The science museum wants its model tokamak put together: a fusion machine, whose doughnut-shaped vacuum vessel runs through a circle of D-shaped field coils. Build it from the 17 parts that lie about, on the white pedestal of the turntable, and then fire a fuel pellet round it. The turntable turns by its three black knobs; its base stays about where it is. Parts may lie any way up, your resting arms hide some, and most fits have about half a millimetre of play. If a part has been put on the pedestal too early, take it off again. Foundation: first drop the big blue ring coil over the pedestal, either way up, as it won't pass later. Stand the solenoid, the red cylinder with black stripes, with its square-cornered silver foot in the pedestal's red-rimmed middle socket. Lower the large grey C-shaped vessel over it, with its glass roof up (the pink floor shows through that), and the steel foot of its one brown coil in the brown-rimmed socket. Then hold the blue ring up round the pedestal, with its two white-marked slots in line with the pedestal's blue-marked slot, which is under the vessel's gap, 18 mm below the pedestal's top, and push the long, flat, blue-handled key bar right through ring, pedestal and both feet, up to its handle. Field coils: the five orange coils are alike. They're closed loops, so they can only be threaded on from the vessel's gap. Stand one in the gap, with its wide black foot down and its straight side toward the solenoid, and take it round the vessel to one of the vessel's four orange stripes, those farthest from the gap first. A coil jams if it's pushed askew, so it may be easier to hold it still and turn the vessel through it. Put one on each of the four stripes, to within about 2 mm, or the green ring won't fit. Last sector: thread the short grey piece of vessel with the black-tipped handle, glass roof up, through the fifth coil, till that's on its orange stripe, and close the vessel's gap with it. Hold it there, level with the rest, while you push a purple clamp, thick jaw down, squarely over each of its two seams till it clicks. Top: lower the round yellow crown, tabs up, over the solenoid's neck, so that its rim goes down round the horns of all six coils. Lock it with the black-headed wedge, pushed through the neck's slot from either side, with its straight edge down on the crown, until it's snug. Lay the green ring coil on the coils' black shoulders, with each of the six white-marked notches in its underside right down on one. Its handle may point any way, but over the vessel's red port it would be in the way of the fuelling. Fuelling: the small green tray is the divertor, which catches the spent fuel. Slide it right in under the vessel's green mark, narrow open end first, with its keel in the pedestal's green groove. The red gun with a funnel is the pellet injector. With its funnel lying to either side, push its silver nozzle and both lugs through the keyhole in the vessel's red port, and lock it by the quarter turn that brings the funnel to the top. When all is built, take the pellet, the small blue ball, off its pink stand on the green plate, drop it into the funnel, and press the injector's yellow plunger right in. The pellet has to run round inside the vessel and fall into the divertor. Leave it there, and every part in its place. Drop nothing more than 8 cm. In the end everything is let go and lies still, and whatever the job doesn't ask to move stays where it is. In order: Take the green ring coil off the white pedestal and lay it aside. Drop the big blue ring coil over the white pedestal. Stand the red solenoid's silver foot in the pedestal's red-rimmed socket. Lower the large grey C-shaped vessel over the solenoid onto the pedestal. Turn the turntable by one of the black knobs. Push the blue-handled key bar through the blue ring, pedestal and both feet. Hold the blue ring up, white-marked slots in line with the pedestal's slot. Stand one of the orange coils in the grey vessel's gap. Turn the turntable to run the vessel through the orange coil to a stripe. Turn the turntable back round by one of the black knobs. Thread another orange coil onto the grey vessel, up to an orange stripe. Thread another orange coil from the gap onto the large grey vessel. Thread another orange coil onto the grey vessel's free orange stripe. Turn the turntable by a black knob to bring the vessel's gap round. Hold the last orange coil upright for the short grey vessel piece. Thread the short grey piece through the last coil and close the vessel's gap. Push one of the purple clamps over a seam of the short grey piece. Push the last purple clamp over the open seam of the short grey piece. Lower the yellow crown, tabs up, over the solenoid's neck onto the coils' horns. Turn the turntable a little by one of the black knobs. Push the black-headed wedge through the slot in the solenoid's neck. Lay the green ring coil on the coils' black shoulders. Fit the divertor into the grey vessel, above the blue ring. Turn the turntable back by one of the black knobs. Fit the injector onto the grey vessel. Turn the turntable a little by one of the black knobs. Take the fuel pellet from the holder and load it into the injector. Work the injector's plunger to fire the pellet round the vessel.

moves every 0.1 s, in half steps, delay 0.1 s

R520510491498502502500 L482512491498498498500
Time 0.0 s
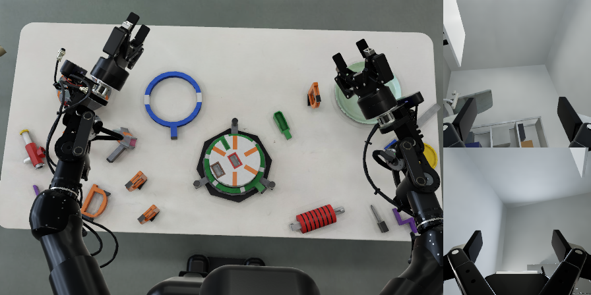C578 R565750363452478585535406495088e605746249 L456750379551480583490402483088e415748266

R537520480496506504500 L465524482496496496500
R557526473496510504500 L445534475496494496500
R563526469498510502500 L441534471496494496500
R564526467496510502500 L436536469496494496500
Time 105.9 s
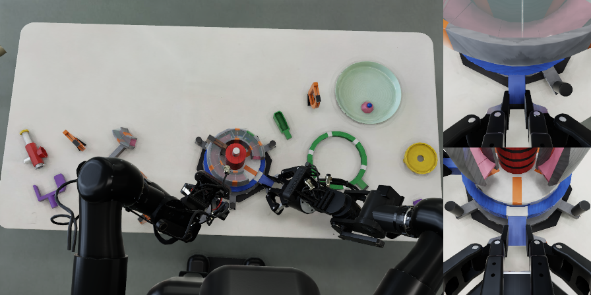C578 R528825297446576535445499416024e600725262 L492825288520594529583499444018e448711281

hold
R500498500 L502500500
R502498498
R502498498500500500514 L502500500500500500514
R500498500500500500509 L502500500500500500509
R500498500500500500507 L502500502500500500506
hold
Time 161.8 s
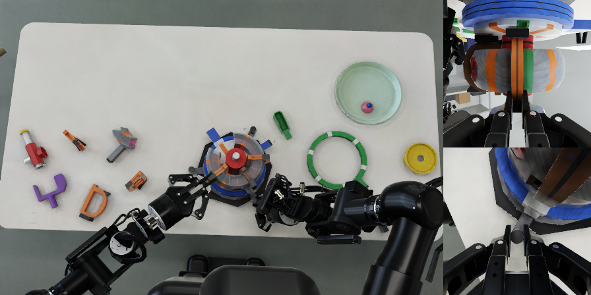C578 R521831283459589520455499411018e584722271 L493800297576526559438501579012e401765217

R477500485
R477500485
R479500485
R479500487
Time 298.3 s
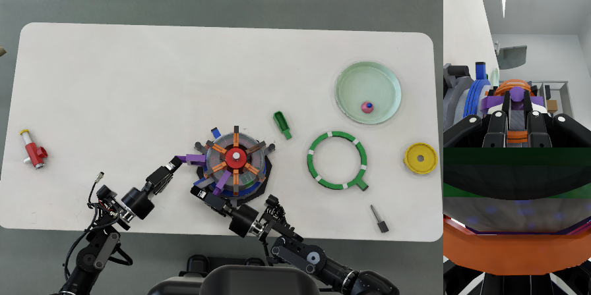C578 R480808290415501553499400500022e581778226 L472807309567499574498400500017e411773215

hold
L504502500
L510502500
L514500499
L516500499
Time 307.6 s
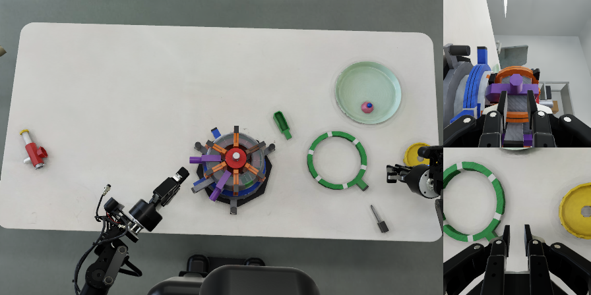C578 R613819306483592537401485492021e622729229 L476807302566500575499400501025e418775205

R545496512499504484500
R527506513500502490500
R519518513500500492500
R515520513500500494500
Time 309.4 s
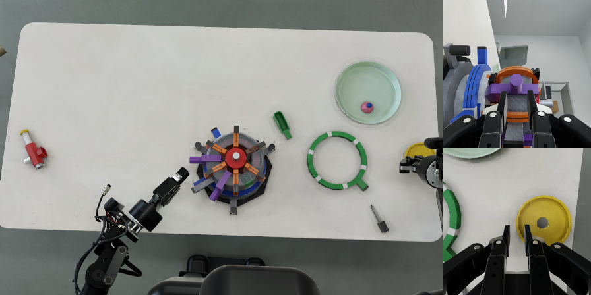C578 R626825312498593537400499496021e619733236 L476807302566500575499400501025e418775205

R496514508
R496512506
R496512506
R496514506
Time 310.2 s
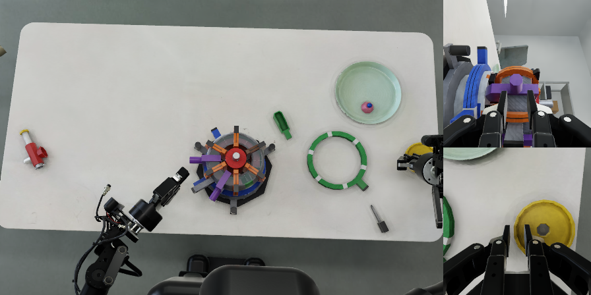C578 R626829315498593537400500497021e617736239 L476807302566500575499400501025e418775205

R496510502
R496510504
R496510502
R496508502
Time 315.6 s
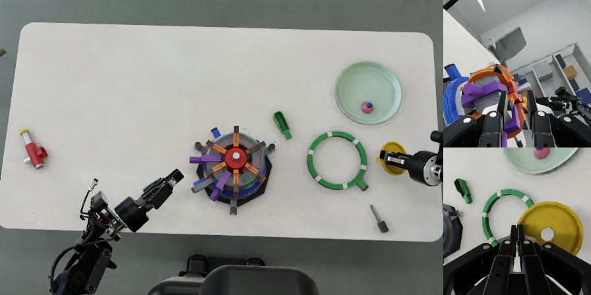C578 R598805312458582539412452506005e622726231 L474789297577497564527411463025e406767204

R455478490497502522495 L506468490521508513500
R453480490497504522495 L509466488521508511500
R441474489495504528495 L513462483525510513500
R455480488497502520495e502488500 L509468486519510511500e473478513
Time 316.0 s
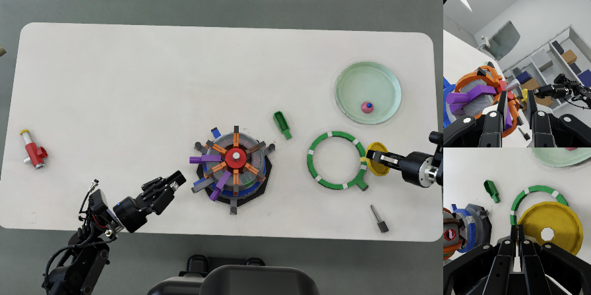C578 R588800311446575539422438509005e622725230 L476783294581495559532420450025e403765204

R456478492497504522495e500486502 L511470483519510511500e471474515
R443472491493504528495 L517462477525514513500
R454478494495502522495 L515468481520510509500
R452482492495502522495 L515468481520510507500
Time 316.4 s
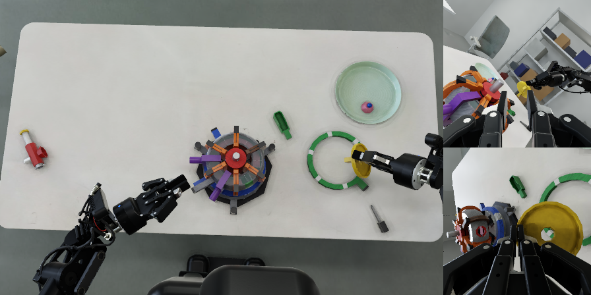C578 R578795310435565539434426513005e622724230 L479777290585494552534431436025e398761206

R437476491493504528495 L521462475526514509500e477478521
R449482490495500522495 L517468481520512507500e475476525
R451482490493500522495 L536478494514512505500
R439476491491502528495 L558476505514510503500
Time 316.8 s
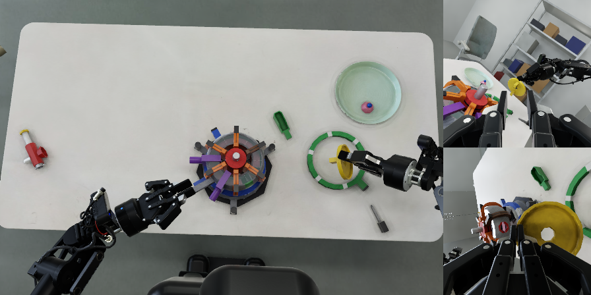C578 R567789309424553539450415518005e622725230 L484771287590492543531443424025e395758210

R449484490493500522495 L548476506512508499500
R451486490491502522495e497500512 L522484501506504498500e495498526
R439476491489502529495e495502514 L504496502e487488519
R451484490493500520495
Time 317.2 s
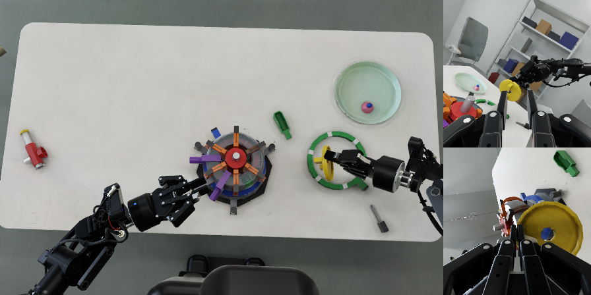C578 R558785308417542538465409523005e622726231 L490768287591489540528447420025e396760215

R452482492491500522495
R439476489487502531495
R453486488491498520495
R455486488491498520495 Le489488513
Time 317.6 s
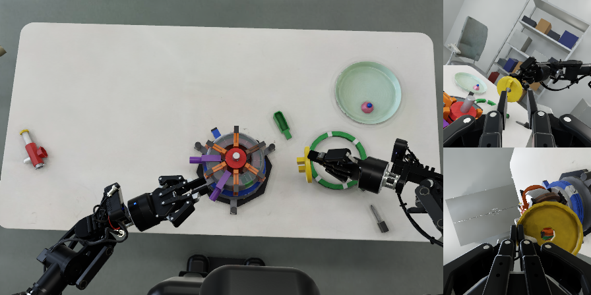C578 R547780306411528536482406530005e620729234 L490767287591489539528447420025e395759216

R443476491485502531495 Le489486515
R431472485484500535495
R433474485484500535495
R435472485482500535495
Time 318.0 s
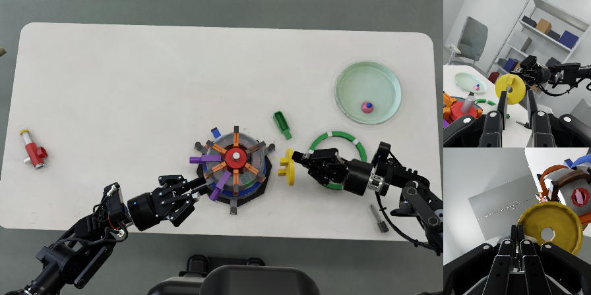C578 R536774305407511536504408539005e619733236 L490767288591489539528448420025e394758217

R437472485482498535495
R439472487482498533495 Le491486512
R439470487482498533495 Le489486515
R441470487482498533495
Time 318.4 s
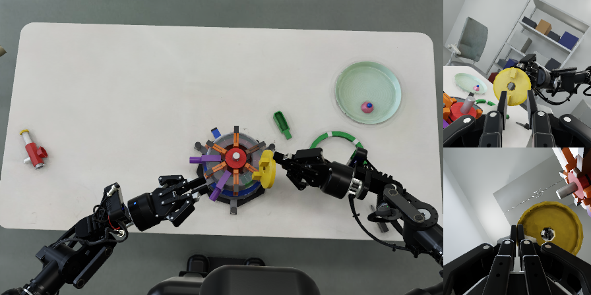C578 R525768303407495535523416549005e616738238 L490767288591489539528447420025e393757218

R449472490483498529495
R464480492487498521495
R470484495491498514495
R472488499493500512495
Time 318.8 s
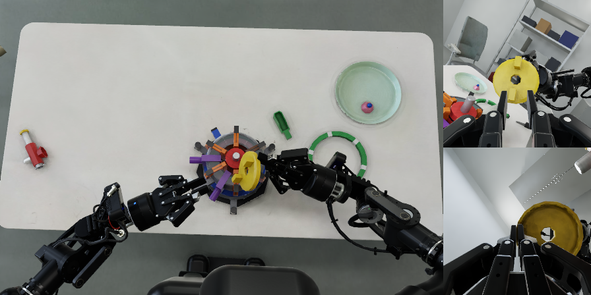C578 R517763302408483536537427557005e613743241 L490768288591489539528447420025e393756219

R474488497494498510495 Le493488512
R478490497494498508495 Le491488512
R482492499496498506495
R482492497496498506495
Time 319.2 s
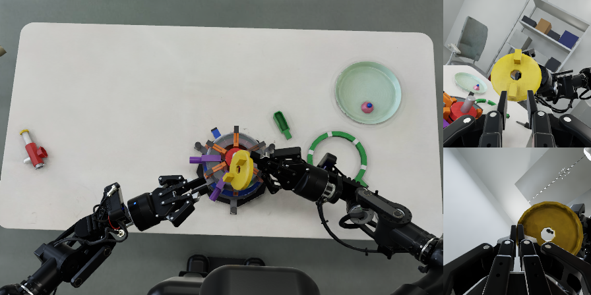C578 R513761303410478537541432560005e611745242 L490767288591489539528448420025e392755220

R484492499496500506495
R484494497496498506495e492516498
R486494497496498506495e492516498
R492496498
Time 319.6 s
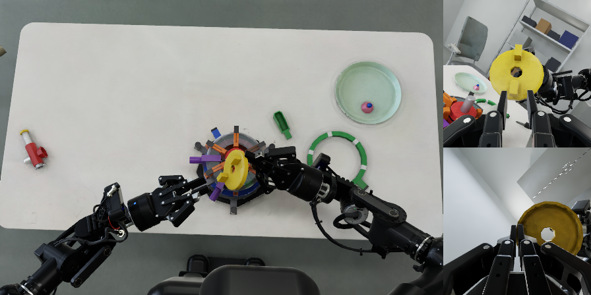C578 R510760303410475537543435562005e610747243 L490768288591489539528447420025e392754220

R496500498 Le494492508
Le494492508
hold
hold
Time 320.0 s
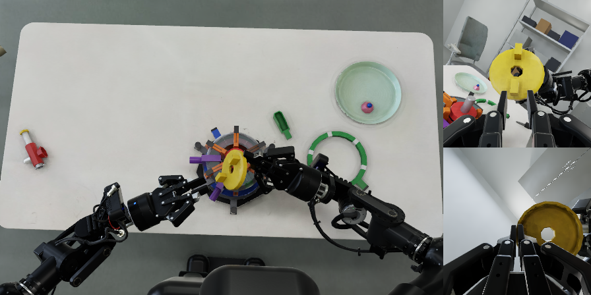C578 R510759303410475537544435562005e609747243 L490768288591489539528447420025e391754221

hold
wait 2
L512502507506504498500
L523504515512508497500
L523502515512510495500
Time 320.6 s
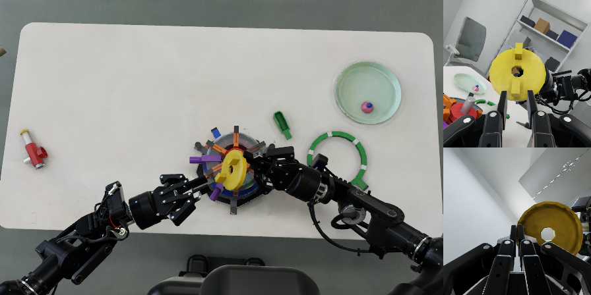C578 R509760302410475537544435562005e609747243 L492768289592487536526450417025e393756223

L521498511508506496500
L518498509
L516498505502502500500e503498524
L514500503502504500500e501494526
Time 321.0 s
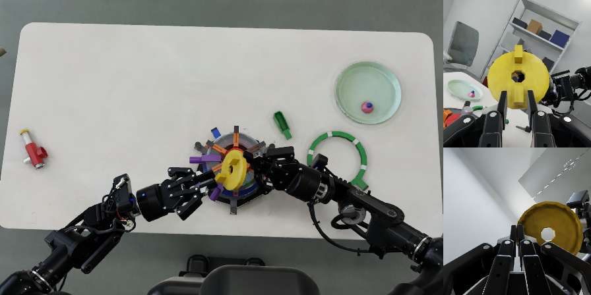C578 R509760302410475537544435562005e609748243 L495768291593484533523453415025e396759227

L512498505
L514496505
L512498503
L506500500
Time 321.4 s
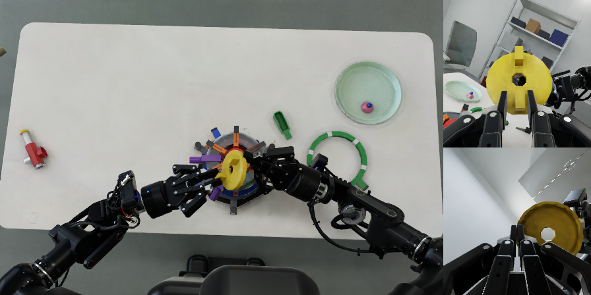C578 R509760302410475537544435562005e609748243 L498768292593484532522454414025e396759231

hold
L502502498500500500475
L502500498500500500475
L502500500500500500487
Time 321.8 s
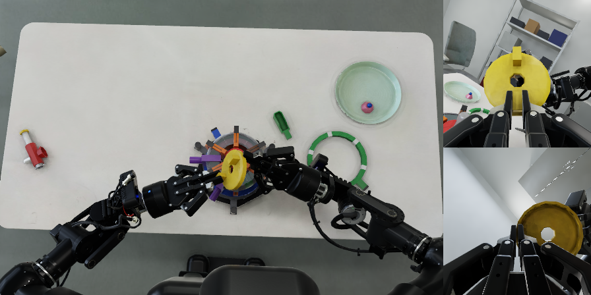C578 R510760303411475537544435562005e609748243 L498768292593484532521454414011e397759231

L500502500500500500489
L500500500500500500489
L500500500500500500489
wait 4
R498498500500500500514
R500498500500500500512
R500500500500500500509
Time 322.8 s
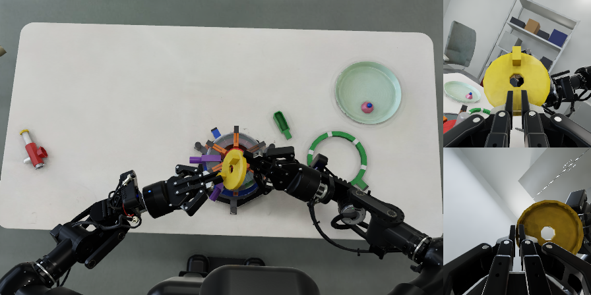C578 R509759302411475537544435563011e609748243 L498768292593484532521454414011e397759231

R502502504
R502502504
R500502502
R500502502
R516506495
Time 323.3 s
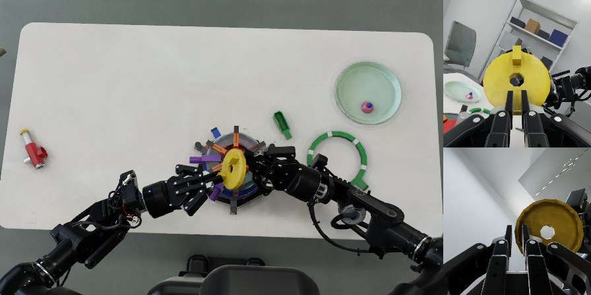C578 R509759302410475537544435562016e610747242 L498768292593484532522454414011e397759231

R531510488
R543514488
R543514488
R542514492494504496500 L513490513496500506490
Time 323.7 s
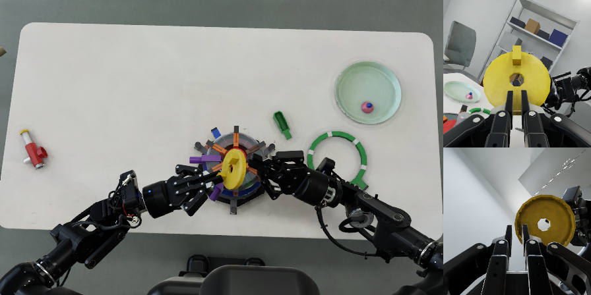C578 R516761299410474536544435563016e612746239 L498768292593484532521454414011e397758232

R538516496488506495500 L525480525493502512490e494478538
R536530498478508495500 L540474532491506520490e497470558
R536542500470510493500 L550482534489508531490
R534550498466510492511 L545488526494508534490
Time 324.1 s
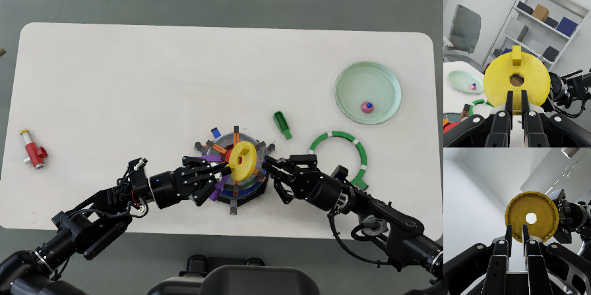C578 R523766299412483545546444569016e616742236 L505766298595502531527449418011e397755240

R530550497466508494511 L537494514498508534490
R526550493466508496507e513486479 L526500509502506534490
R524550491466508496500e511488479 L520504505504506534490
R523550487466508496500 L510506504506506536490
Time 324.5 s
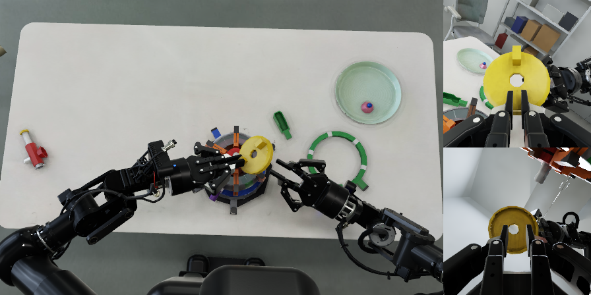C578 R528777299415499552549462579026e619738233 L510768301592528526536457418011e399749250

R521552485466508496500 L504506502508506536490
R519552479466506498500 L496506502510504536490
R515552477466506500500 L490508504510504536490
R513552475464506500500 L484506507512504533490
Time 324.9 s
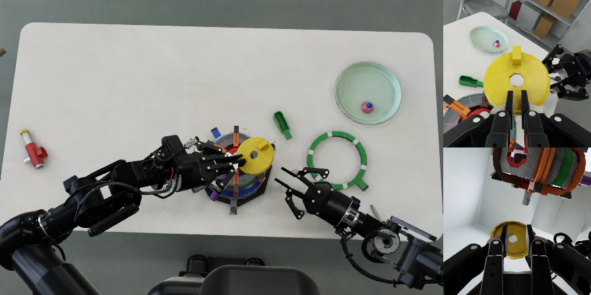C578 R532787295418513555552481583026e620735231 L509771301582551526544472415011e401743258

R509552474464506500500 L480506509516502533490
R491548486472504499500 L478504509516502531490
R476540499482502501500 L480502507513504525490e501448524
R470530503488500503500 L484500507511502519490e499446520
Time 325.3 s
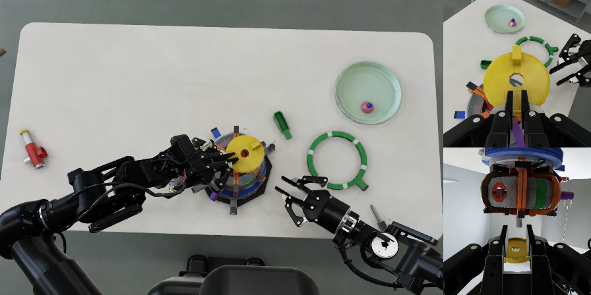C578 R531797293419524554555499583026e620736231 L505774303570565529547489412011e402737262

R484518503494500500500 L484510509509500514490
R494506500 L492516504506502508490
L496520502
L498518502500500504490e500484504
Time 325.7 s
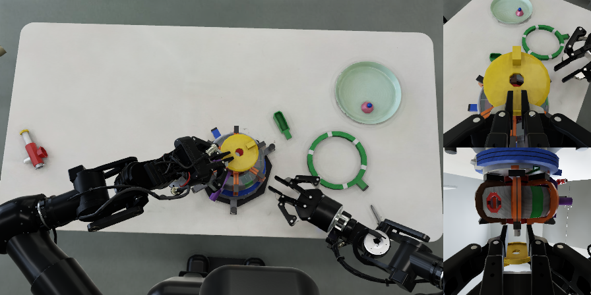C578 R529799293419525553555501583026e618739233 L503776304566568532546497412011e402732264

L496516502e500480506
L496510504504500504490
L496512504
L498512502502500502490
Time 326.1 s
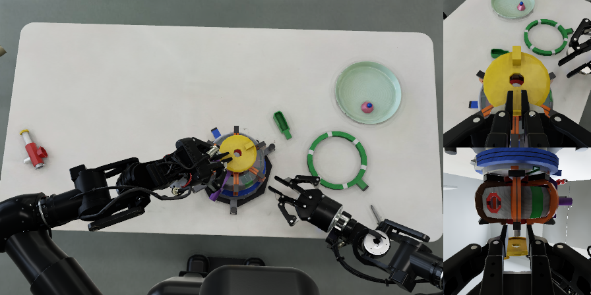C578 R529799293419526553555501583026e618739233 L502779305564570533547499412011e402731264

L498510500
L500504500e500490504
Le500488504
hold
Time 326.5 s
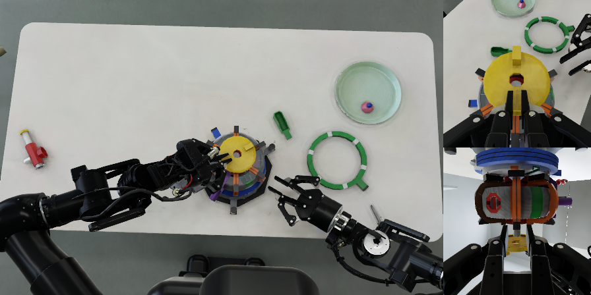C578 R529799293419526553555501583026e618739233 L502781304563570533547499412011e402730265

hold
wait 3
R490504508
R481508513
R481506513
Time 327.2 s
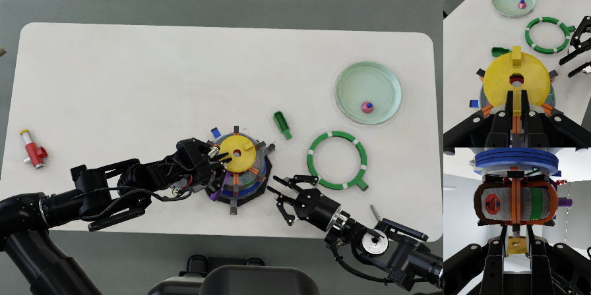C578 R528800294419526553555501583026e618739234 L502781305563570533547499412011e402730265

R485504513
R489502513500502500500
R489502513
R490502508
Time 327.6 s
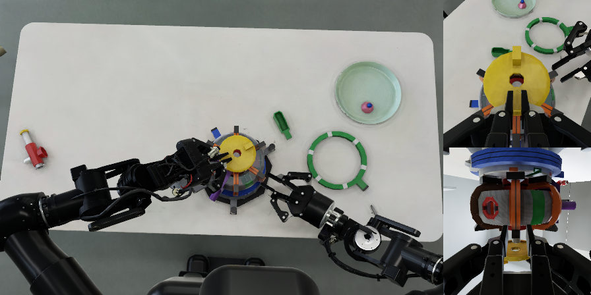C578 R524801296419526553555501583026e616742236 L502781305563570533547499412011e402730265

R490502510
R490504510
R492502508
R498500504
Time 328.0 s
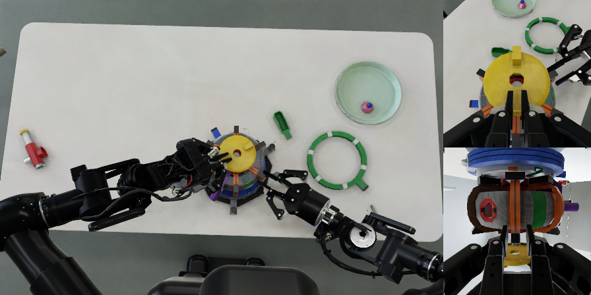C578 R522802297419526553555501583026e615743237 L502781305563570533547499412011e402730265

R500498504
R502500504500502500473
R502500504500502500473
R500498502498500500485
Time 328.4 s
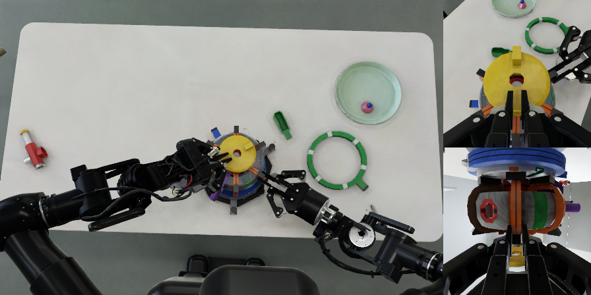C578 R522802297420526554556501583012e614744237 L502781305563570533547499412011e402730265

R500498502498500500488
R502500500500500500488
R502500500500500500488
hold
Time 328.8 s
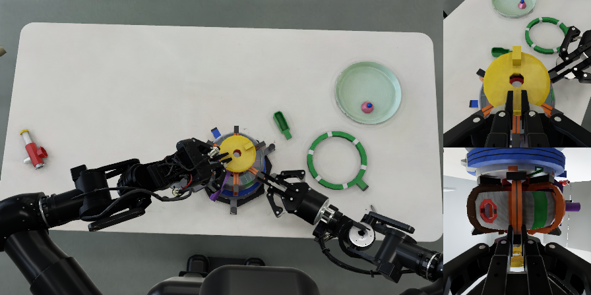C578 R522801297420526553556502583012e614743238 L502781305563570533547499412011e402730265

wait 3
R500498502
R500496502
R500496502
R500498502500496500490
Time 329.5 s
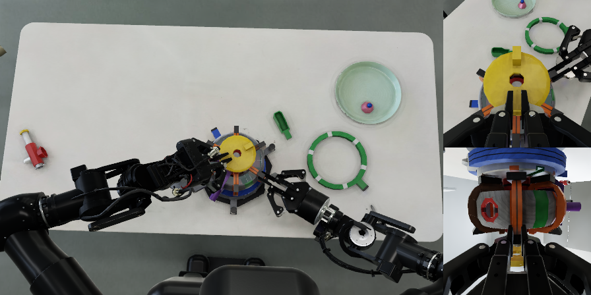C578 R522801298420526553556501583012e614743238 L502781305563570533547499412011e402730265

R502500502500494500490
R504500506502494500490
R502500504
hold
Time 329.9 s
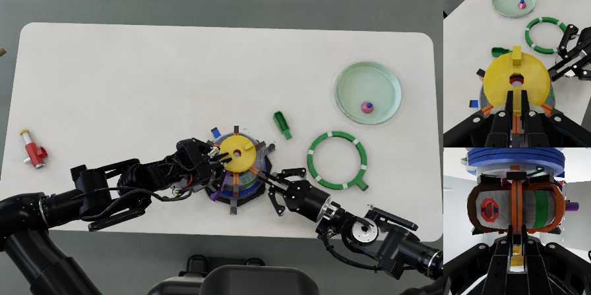C578 R523801298418526550552501585012e614743238 L502781305563570533547499412011e402730265

hold
hold
R498498500500500500514
R498498500500500500509
R498500500500500500506
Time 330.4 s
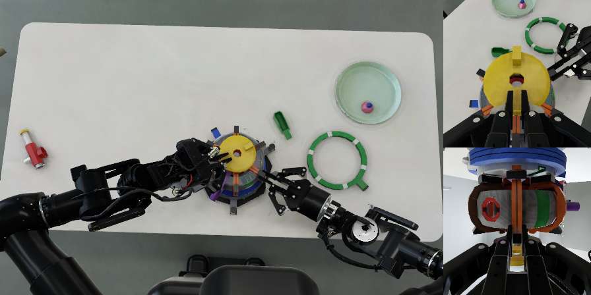C578 R522801298418526550552501585020e614742238 L502781305563570533547499412011e402730265

hold
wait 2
R516496491
R529492483
R539490478
